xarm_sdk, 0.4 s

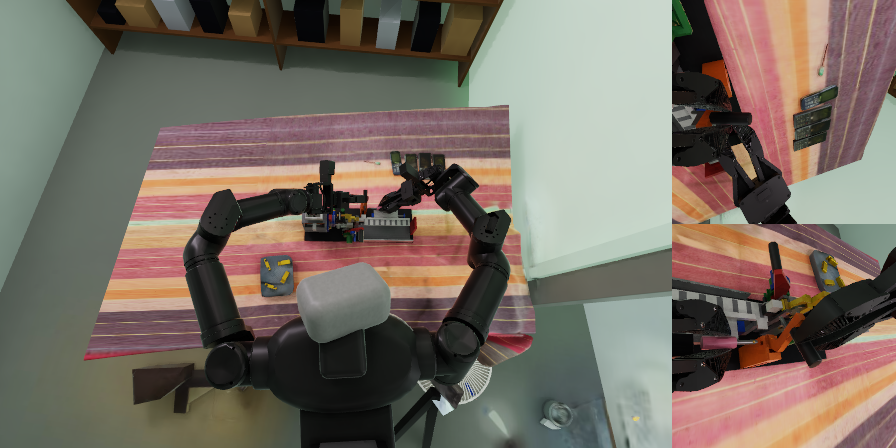R 491 -180 97, -13 72 -68, 97 -6 -25, 14. L 509 -111 163, 25 -73 -64, -35 -68 64, 15. Camera 66 0 1286, 30 0 -96, -5 -100 -2
right.set_servo_cartesian([491.4, -179.9, 97.0, -159.5, -43.3, 72.0])
right.set_gripper_position(133)
left.set_servo_cartesian([509.1, -111.5, 162.6, 135.1, -25.5, -4.2])
left.set_gripper_position(136)

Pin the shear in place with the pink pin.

right.set_servo_cartesian([492.0, -176.7, 96.9, -159.5, -43.2, 71.9])
right.set_gripper_position(0)
left.set_servo_cartesian([509.1, -111.5, 158.9, 135.2, -25.4, -4.1])
left.set_gripper_position(0)
